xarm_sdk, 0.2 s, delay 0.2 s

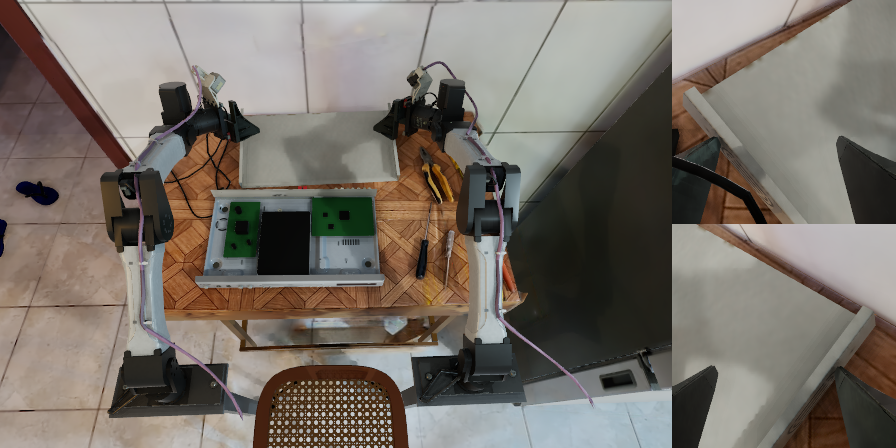R 647 -190 75, 60 73 -31, 66 -68 -33, 87. L 641 195 79, 59 -74 -32, -65 -67 36, 87. Camera -85 -13 856, 47 -3 -88, -3 -100 1
right.set_servo_cartesian([646.9, -189.8, 74.5, -133.1, -63.1, 0.4])
right.set_gripper_position(850)
left.set_servo_cartesian([640.6, 194.6, 79.0, 131.0, -61.3, 1.5])
left.set_gripper_position(850)

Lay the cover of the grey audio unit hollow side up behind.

right.set_servo_cartesian([636.7, -158.2, 49.1, -129.3, -63.0, 2.0])
right.set_gripper_position(848)
left.set_servo_cartesian([633.7, 160.0, 52.5, 128.0, -61.6, -1.0])
